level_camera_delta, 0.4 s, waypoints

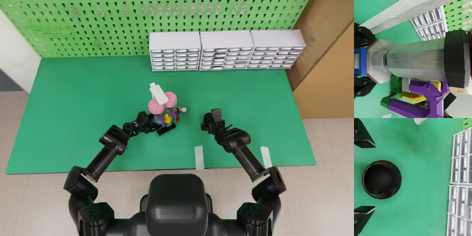R 200 1196 571, -14 70 70, 98 1 19, 104. L -100 1119 546, 77 41 50, 51 8 -86, 56. Camera 1248, 0 89 45, 100 0 0

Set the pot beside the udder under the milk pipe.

R505500500500500499501 L500500500500500500487
